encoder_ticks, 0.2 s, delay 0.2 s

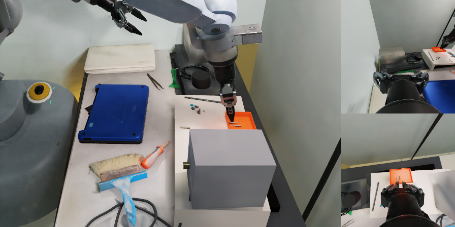R joints 16 65 -81 55 141 -31 41, 637 -206 105, 23 -3 -97, -14 -99 0, 13. L joints 88 -81 -30 -116 -5 31 5, 422 204 167, 80 -13 -58, -16 -99 0, 103. Camera 434 -839 656, 5 77 -64, 100 -7 0
2227,2788,1126,2677,3652,1692,2511,13,3051,1131,1705,727,1987,2404,2110,103

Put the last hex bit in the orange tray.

2233,2709,1121,2843,3667,1754,2566,13,3051,1131,1705,727,1987,2404,2110,103
